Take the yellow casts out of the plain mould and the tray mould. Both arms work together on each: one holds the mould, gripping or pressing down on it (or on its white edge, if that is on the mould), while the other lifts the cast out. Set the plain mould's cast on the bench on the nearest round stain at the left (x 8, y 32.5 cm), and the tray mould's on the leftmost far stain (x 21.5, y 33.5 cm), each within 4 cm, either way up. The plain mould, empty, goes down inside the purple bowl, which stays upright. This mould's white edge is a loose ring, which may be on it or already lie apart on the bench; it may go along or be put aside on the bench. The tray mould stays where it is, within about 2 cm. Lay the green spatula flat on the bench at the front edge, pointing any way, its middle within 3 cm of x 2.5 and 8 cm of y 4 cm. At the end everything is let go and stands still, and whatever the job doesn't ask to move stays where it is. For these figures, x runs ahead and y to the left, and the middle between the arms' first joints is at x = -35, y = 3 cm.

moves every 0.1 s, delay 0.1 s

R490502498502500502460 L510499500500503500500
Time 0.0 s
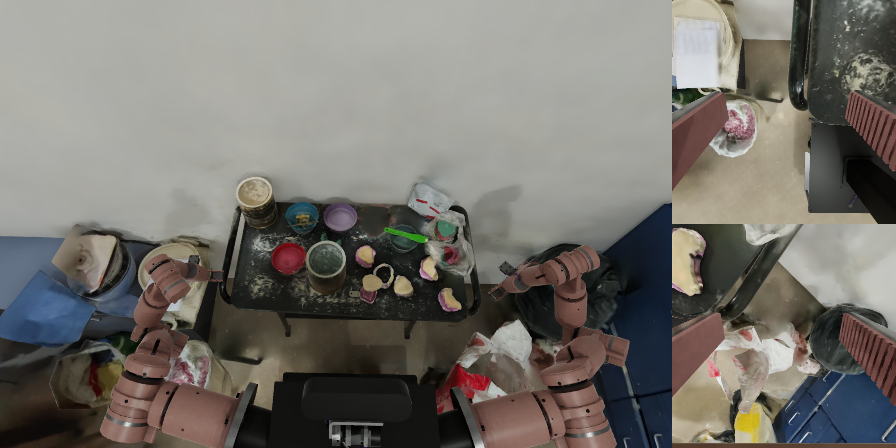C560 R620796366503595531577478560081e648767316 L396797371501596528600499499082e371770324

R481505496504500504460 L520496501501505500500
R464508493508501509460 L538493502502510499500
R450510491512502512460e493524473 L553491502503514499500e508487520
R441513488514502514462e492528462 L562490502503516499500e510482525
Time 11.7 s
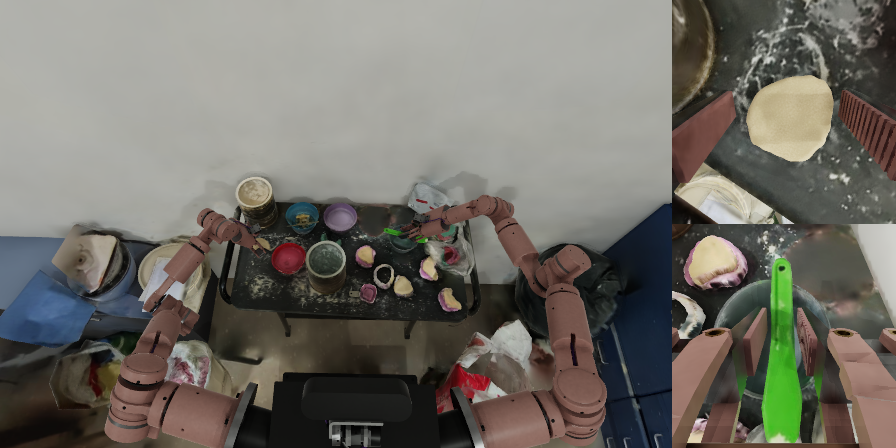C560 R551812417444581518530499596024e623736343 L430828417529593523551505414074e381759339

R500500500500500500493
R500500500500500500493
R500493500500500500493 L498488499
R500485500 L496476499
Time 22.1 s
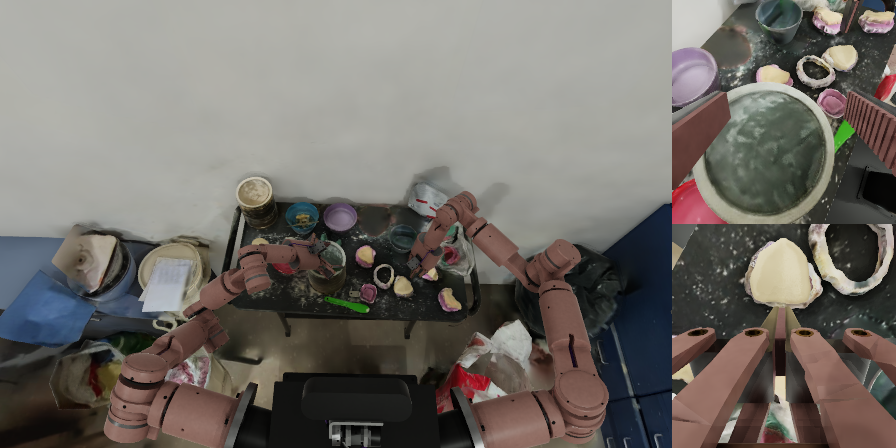C560 R559816380489599492443500582000e617733345 L503786381563571531543501410080e407770333

L560517480502502495500
L558523484501502495500
L555534489501501496500
L551541494501501496500
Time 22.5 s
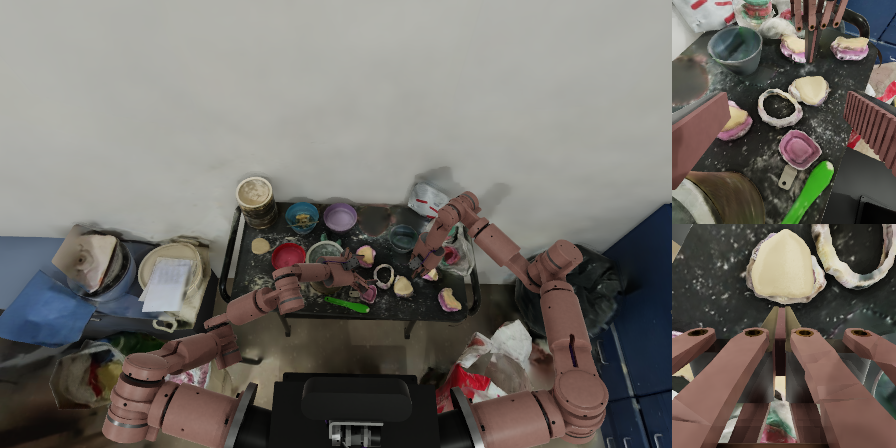C560 R559816380489599492443500582000e618733345 L528796375569565532541501409080e420774325

L546543495501501497500
L542542498501501497500
L532531498
L520522499500501499500
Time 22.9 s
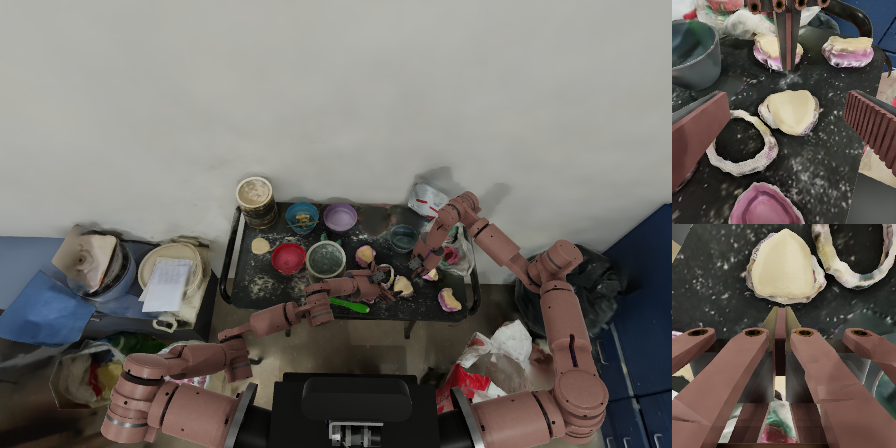C560 R559816380489599492443500582000e618733345 L544811373572562531540500408080e427776318

L510509499
L502503500
hold
hold
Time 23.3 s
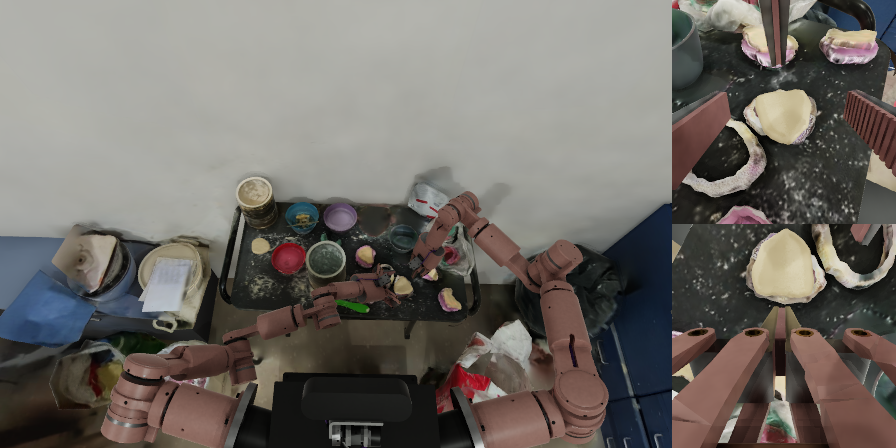C560 R559816380489599492443500582000e617733345 L548816373573561531539499408080e430776317

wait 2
R499508500 L506506504
R498515499500501500500 L513512507
R499517497 L513515507
R499517498 L511516507
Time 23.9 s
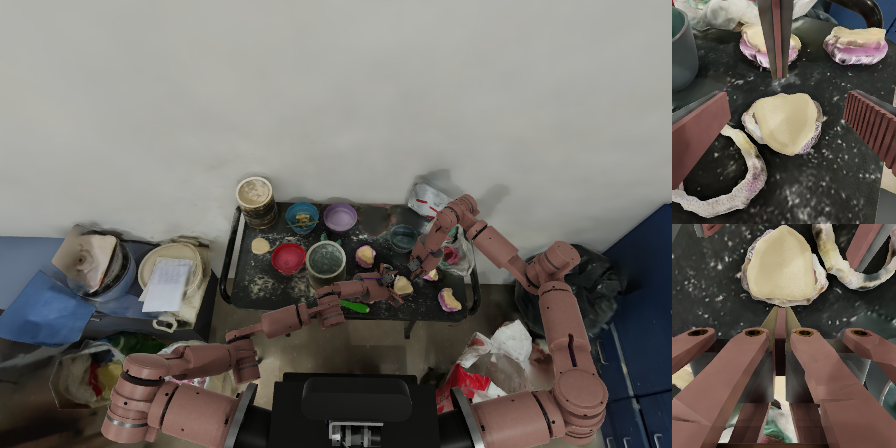C560 R558821379488599492444500583000e617735344 L552820375573561531539500408080e433773318

R498516498 L505516504e502493508
R498514498 L502515501e498496507
R499507499 L499509501
L500503500
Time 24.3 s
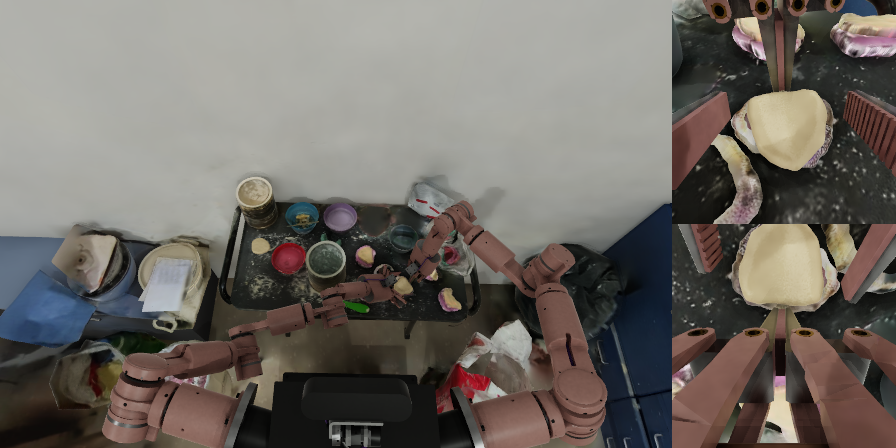C560 R558826379488599492444500583000e616738344 L554825376573561531540499408080e435771320

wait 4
R500501500
R501503500
R501504500
R500504500
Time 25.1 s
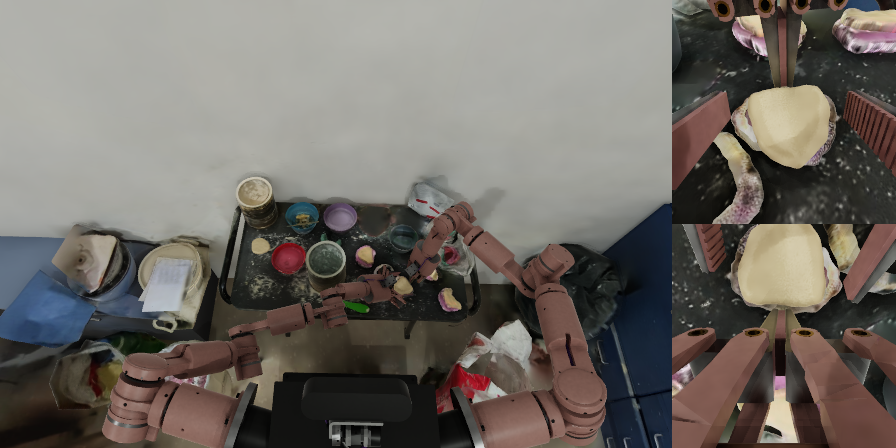C560 R558827379488599492444500583000e616738343 L554825376573561531540499408080e435771320

R500502500
hold
hold
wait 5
L500500500500500500460
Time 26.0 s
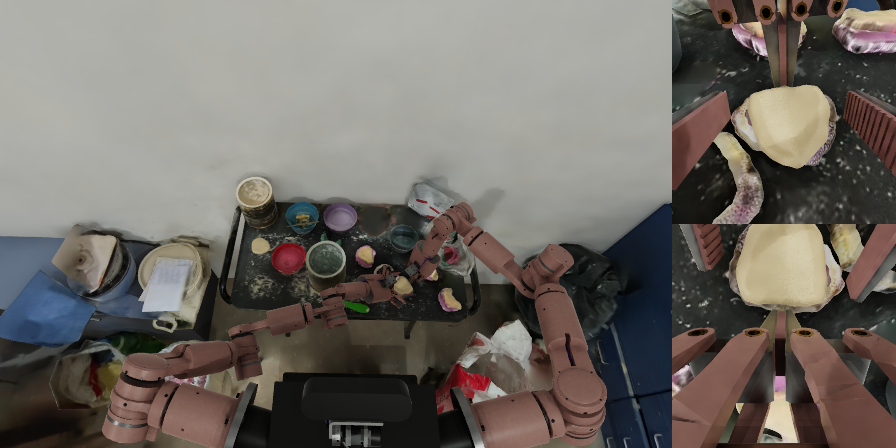C560 R558827379488599492444500583000e616739343 L554825376573561531540499408080e435771320

L500500500500500500460
L500500500500500500460
L499500500500500500460
L500500500500500500460
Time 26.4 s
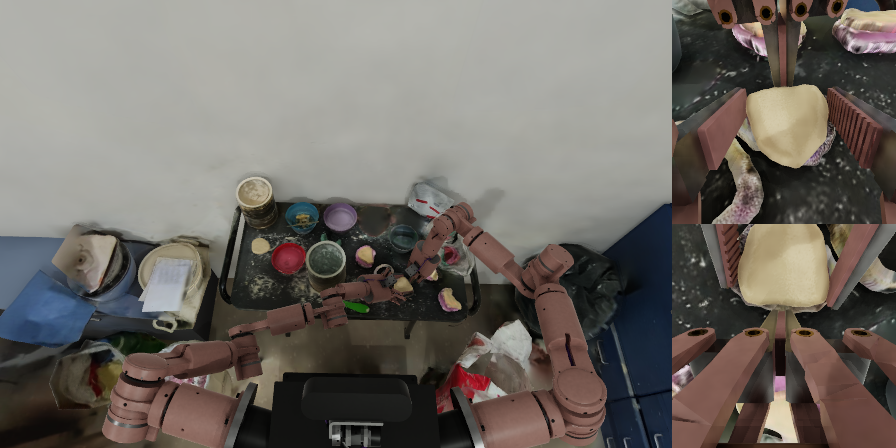C560 R558827379488599492444500583000e616739343 L554825376573561531540499408058e435771320

L500500500500500500460
L498492499
L497485499
L493481497
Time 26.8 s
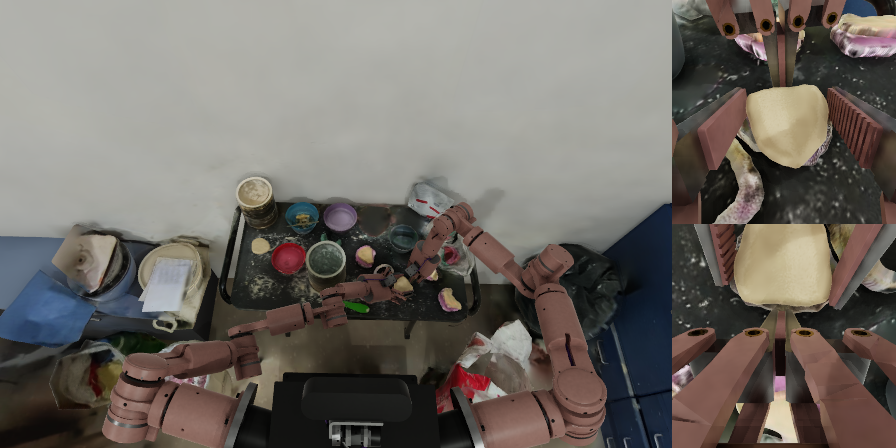C560 R558827379488599492444500583000e616739343 L553822376573561531539499408058e433772320

L490480495
L493489497
L498497500
hold
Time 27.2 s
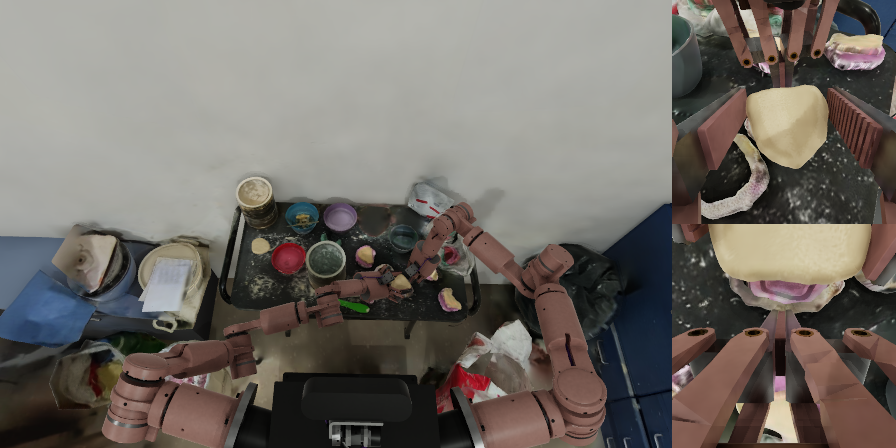C560 R558827379488599492444500583000e616738343 L551816375573560531539500408058e431773321

hold
hold
R501490501 L494492499
R501481501 L487483498500498500490
R499470501 L476467497500497500490
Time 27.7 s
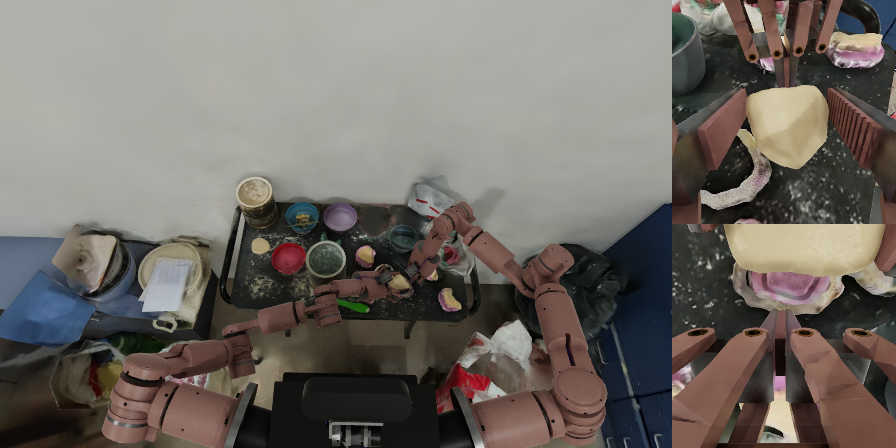C560 R558826378489599492443501582000e616737344 L549814375573561531540499408058e429774321

R499463501 L467456495500496500490
R497472500500512499540 L461450495501495500490
R495483499500522498540 L457450495501495500490
R495493498500527497540 L452457497500496499490e484506499
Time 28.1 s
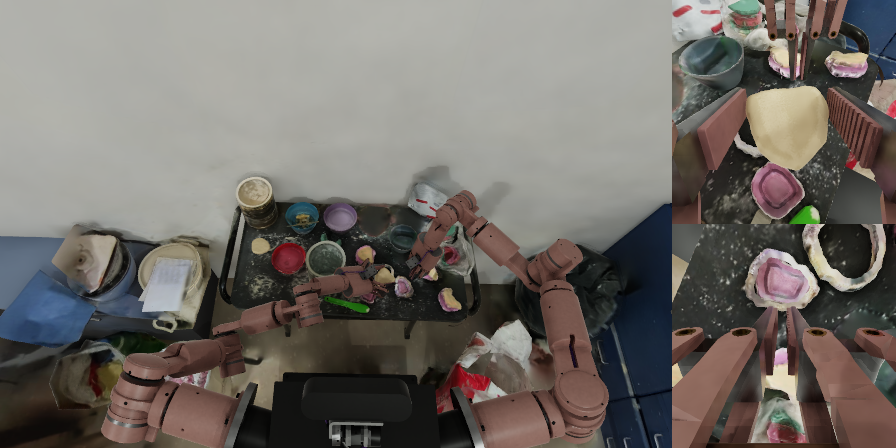C560 R557813378489599493455501589017e617732345 L534796373570561536546500411059e422776322

R495500498500531497540 L448464498500496499490e483507497
R494502497500531497540e496510498 L442476500500494499490
R494502497499530497529e494511498 L439485502500494500490
R493502496499531498513 L434494504500494500490
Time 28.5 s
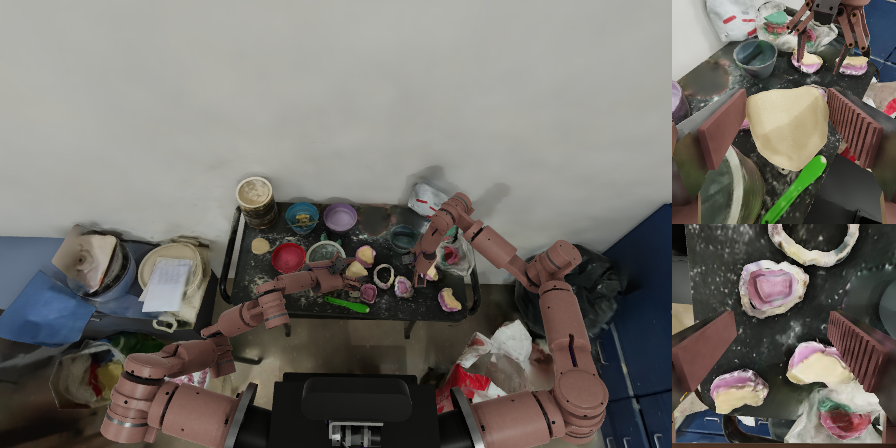C560 R556813378492600497501503600073e616733345 L511783373568561541552500415059e412779321

R494502496500531497500 L431497504500494500490
R495502497500531497500 L429501504500494501490
R494502497500531497500 L430501505500495500490
R494502497499531497500 L433509505500495500490
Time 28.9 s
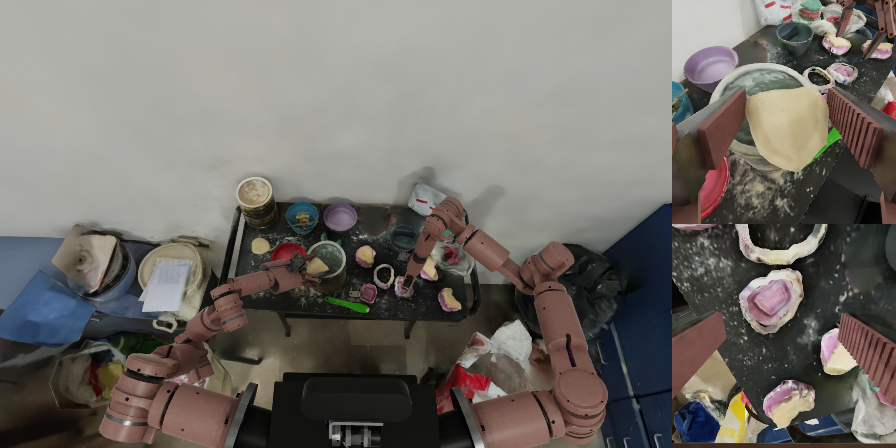C560 R553814376496600501554502584080e612736344 L478781376564561547560500420059e391782315

R494502496499531497500 L435516506500494500490
R494501496500529497500e487509497 L438528506500494500490
R494501497500527498500e487509497 L441536507500495501490
R496508497499517499500 L444544507499495501490e457493448
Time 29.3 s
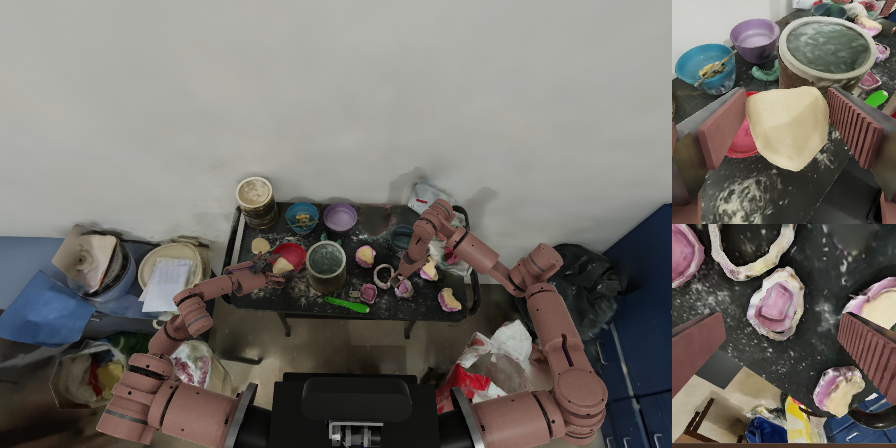C560 R551814375500600501583500556080e607738344 L456789379561560552565500424059e372783302

R499513499500507499500 L447549508499495501490
R499508499 L462557506498497501490
L476561505
L489553503
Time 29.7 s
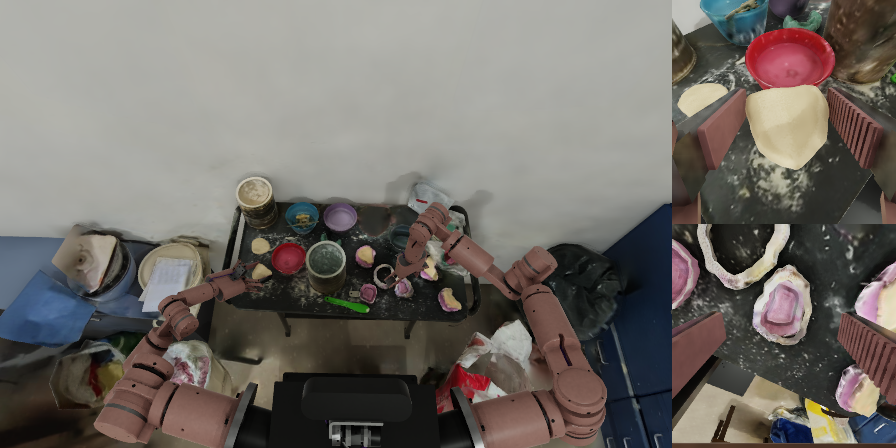C560 R550817375501600500588499547080e605740343 L438810383558560554568500427059e360781284

L497544501e510507486
L501530501e509506491
L501519500
L500508500
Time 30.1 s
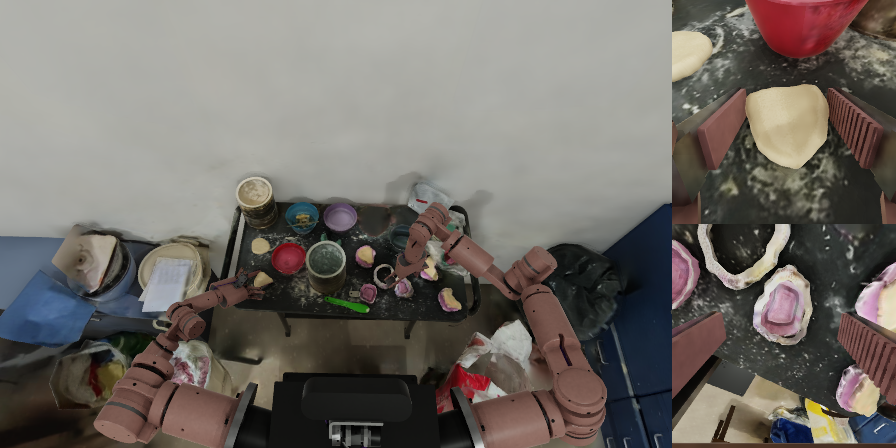C560 R550817375501600500588499547080e605740343 L436826384558561554569500427059e362782279

L500502500
hold
hold
R500510500500501500494 L499500500500499500514
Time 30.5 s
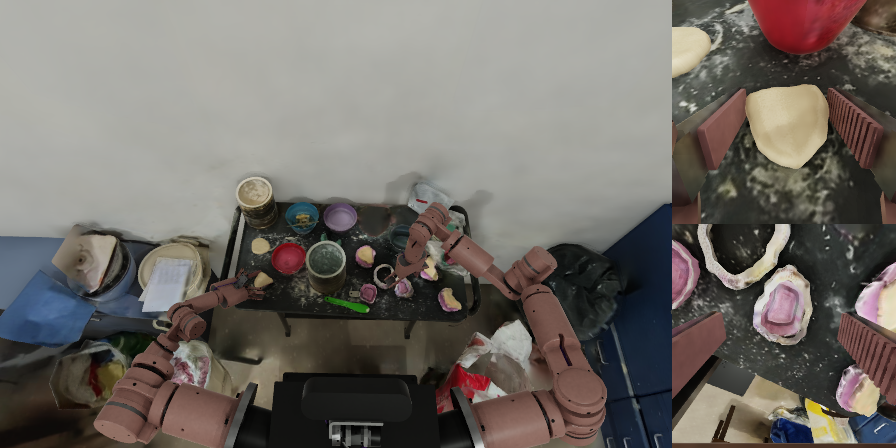C560 R550817375501600500588499547080e605740343 L436827384558561554569500427059e362782279

R500519500500502500494 L499500500500499500514
R500523499499502500495 L500500500500500500512
R500523499
R500520499
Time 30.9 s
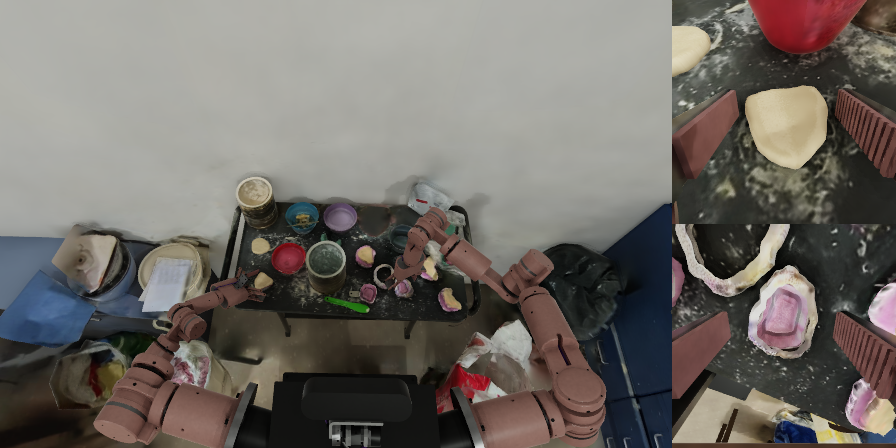C560 R550825375500600500590499544075e605743342 L436828384558561555569500428070e362783278

R500518499
R500510499500500500493
R500503499500500500493
R500500500500500500485
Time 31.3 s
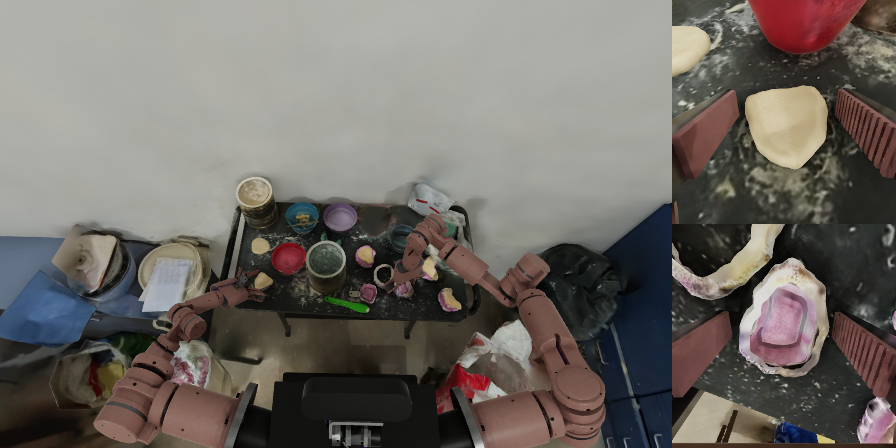C560 R550831374501600500590500544071e604746341 L436828384558561555569499428070e362783278

R500500500500500500485
R500500500500500500485
R500500500500500500485
R500500500500500500485
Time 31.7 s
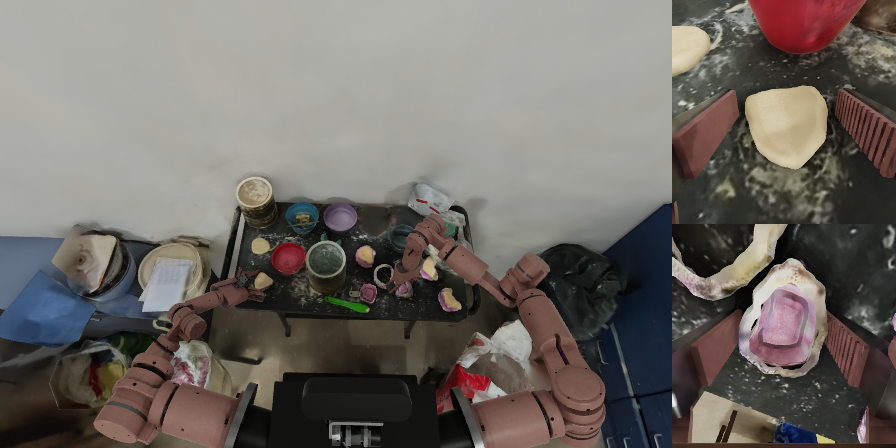C560 R550831374500600500589500545057e604746341 L436828384558561555569499428070e362783278

R500500500500501500485
R500500500500501500493
R500500501500500500493
R500500494500500500493 L499489498
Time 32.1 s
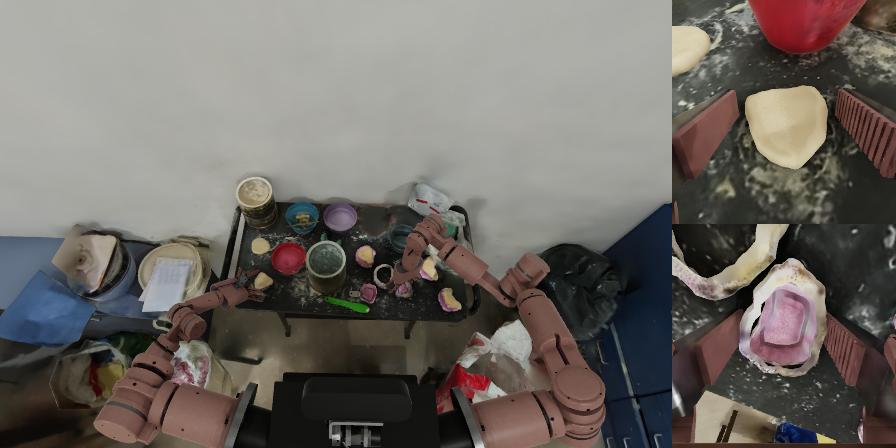C560 R549831374500600500590500545057e604746341 L436828384558561555569499428070e362783278

R500499488 L497478497
R500499485 L497474497
R500500485 L497474497
R500492492 L498485499
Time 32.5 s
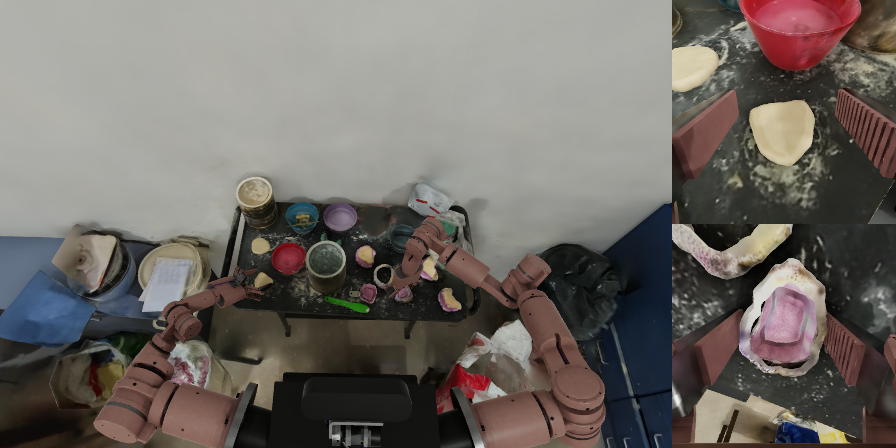C560 R549830369500600500590500544057e606747340 L435818382558561554569499428070e360782279

R500484498 L499496500
R499481501
R499481501
R500489501e500500500
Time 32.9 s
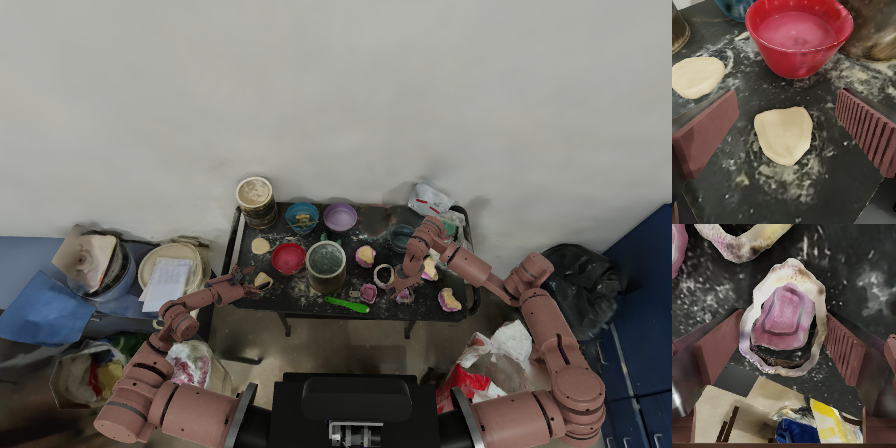C560 R549824368501600500590499545057e606746341 L435817382558561554569499427070e359781279

R500497500e500504498
hold
hold
hold
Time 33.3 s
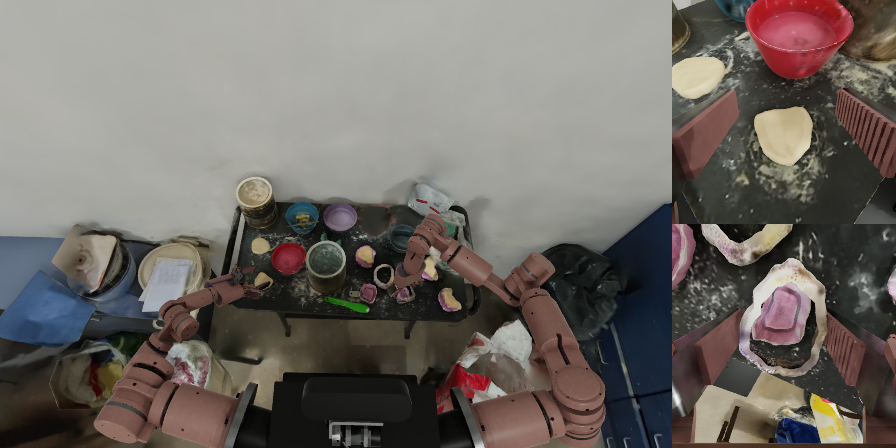C560 R549823368501600500590499544057e608746341 L435817382558561554569499427070e361782279

hold
R509499498500496500490 L507498493500501500510
R518499497500493500490 L514497486499501501510
R533500495500489500490 L527494474498502502508
R543500492500485500490 L537491464498503503500
R531511495500490500490 L544489459497504502500
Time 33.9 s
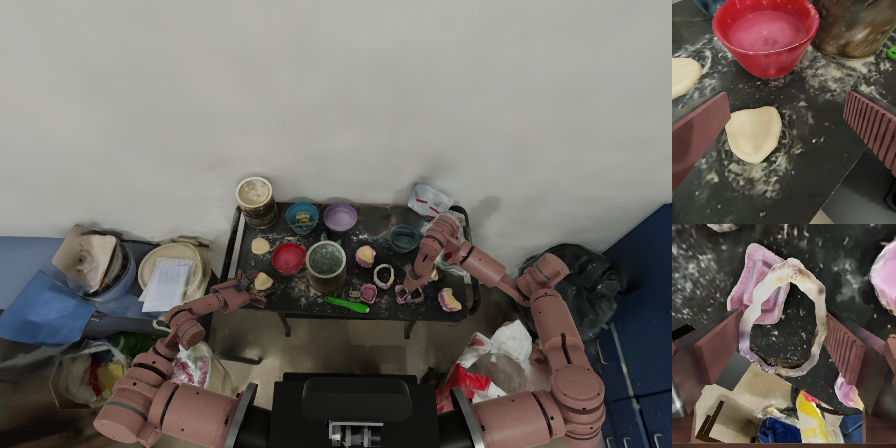C560 R561822366500600500581500559056e617747340 L444815372556565551567501426079e368786277

R514521498500496500490 L549488457497504502500
R505520498 L553489461498505502500
R502515499 L556490466498506501500
R500508499500500500514 L559492474499507500500
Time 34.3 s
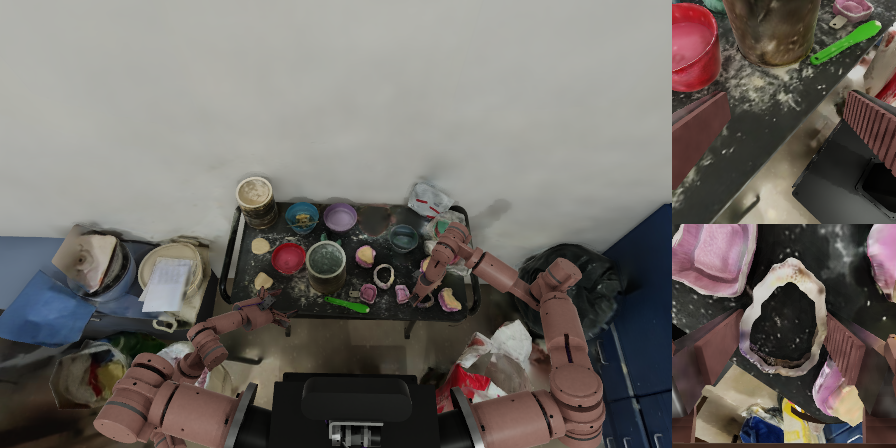C560 R565829365500600500579500561056e623749338 L465811354557569545561501421079e387792276

R500503499500500500511e498506498 L562492481499507499500
R500500500500500500508 L564494488500508499500
L566495494501509499500
R499491500 L565498502501509498500
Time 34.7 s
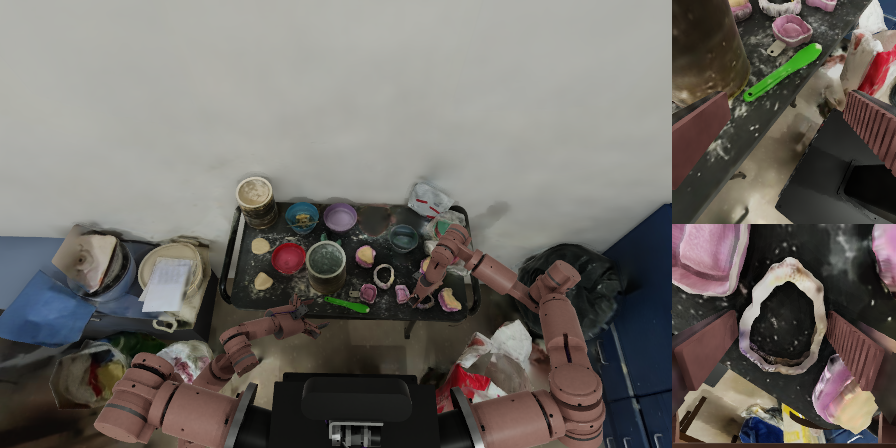C560 R565830365500600500579500561066e623749338 L491810348562569537552500414079e404793282

R499482500 L564500508502509497500e533494519
R501470501 L560504516502509497500e528492523
R503462501 L559506520502510496500
R517463505503499502500 L556507528502510495500
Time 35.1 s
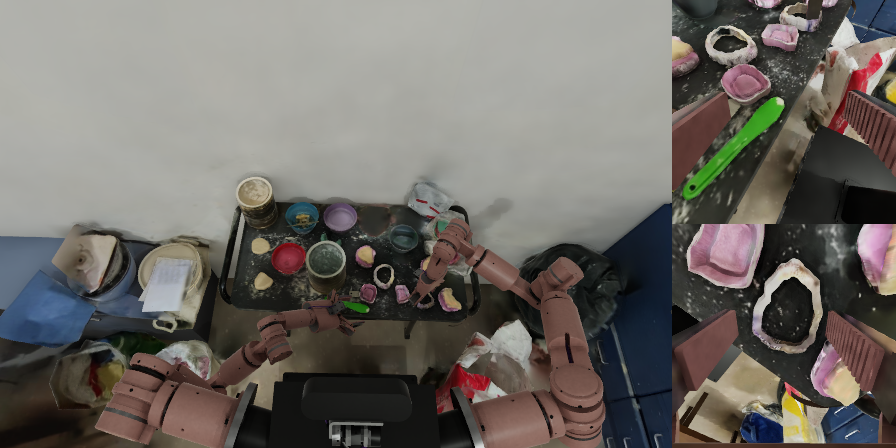C560 R565821364500600500578500562066e625746339 L515811351570565530540499408079e416791291

R531467507505498504500 L555509533502509495500
R546469508506497505500 L550509534502508495500
R553468509507496506500 L547509532502508495500e512474549
R552471509507497505500e559483475 L534506524502506497500e508477541
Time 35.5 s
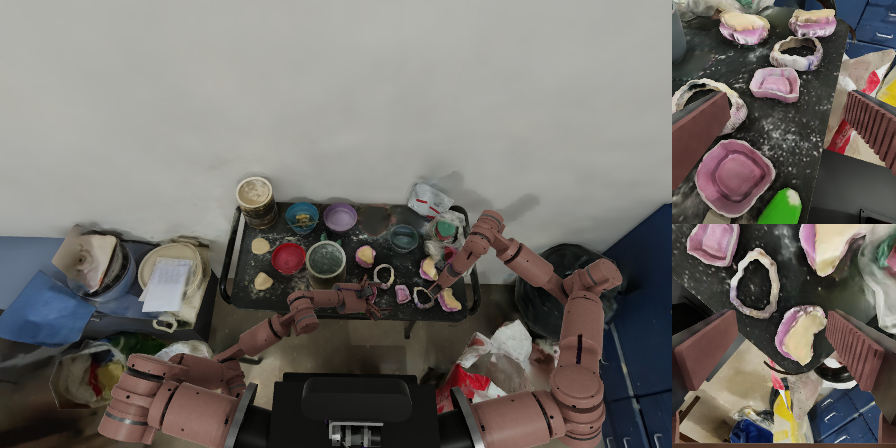C560 R582805367492599508575501566066e644737335 L542816364580557520526498403079e423783308

R549473509507498504500e552483471 L521504517502504499500
R537481507505499503500 L511501508
R526488505503500502500 L503499503
R512494502
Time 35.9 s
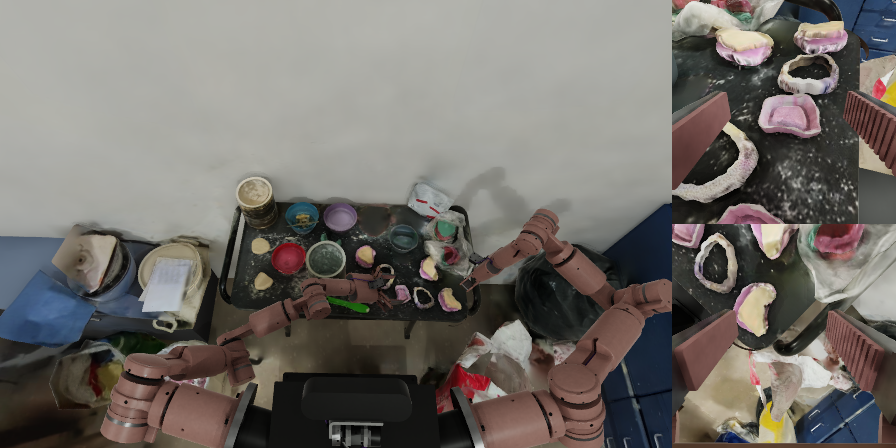C560 R597796369486598515573500568066e661731326 L547817369580557518522500402079e426778317

R505499501 Le497498504
Le497498504
hold
hold
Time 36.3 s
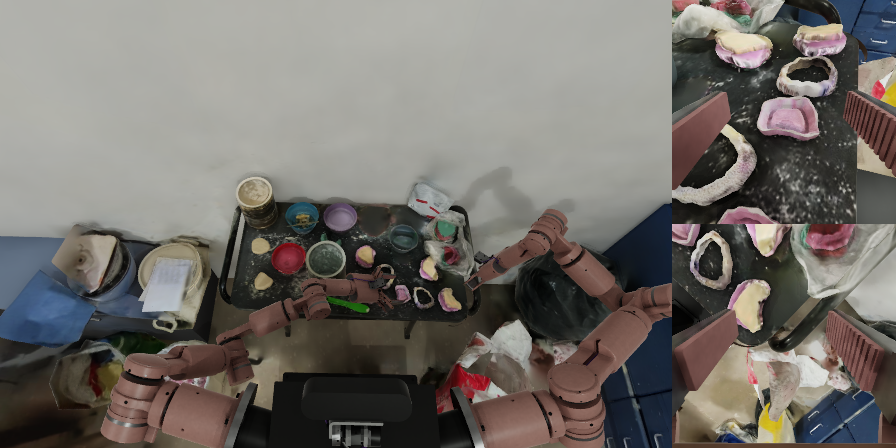C560 R599796370486598516574499568066e663730324 L547817369581556518522500402079e426777317

hold
hold
L507507501
L514515503
L514518503500501500500
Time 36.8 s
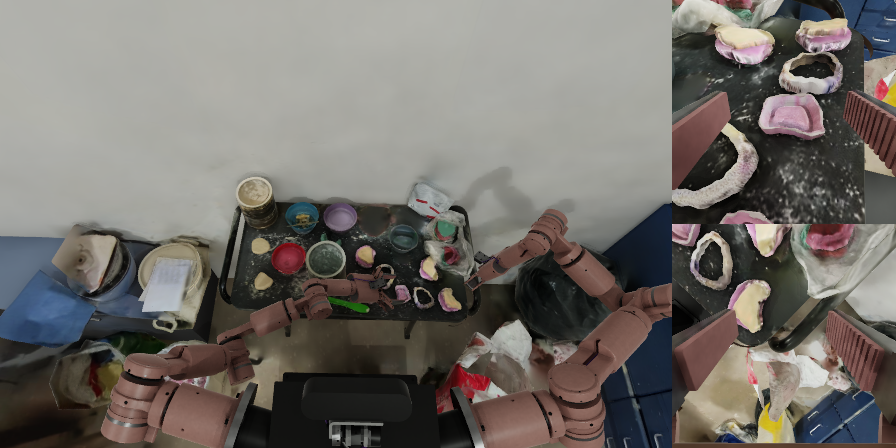C560 R599796370486598516573499568066e663730324 L550821369580556518522500402079e427776318

L511519502e507490509
L505518501
L501517500
L500510500500500500460
